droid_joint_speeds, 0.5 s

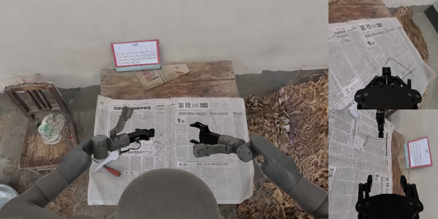R joints 44 69 -64 -116 9 3 28, 420 -102 253, 43 71 -56, 75 6 66, 62. L joints -32 55 59 -100 -87 22 -4, 457 77 175, 48 -73 -48, -50 -68 54, 1. Camera 19 -3 1293, 44 2 -90, 3 -100 -1

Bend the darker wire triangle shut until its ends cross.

[0.02, -0.04, 0.23, 0.58, 0.08, -0.49, 0.33, 0.09, 0.00, 0.00, 0.00, 0.00, 0.00, 0.00, 0.00, 1.00]
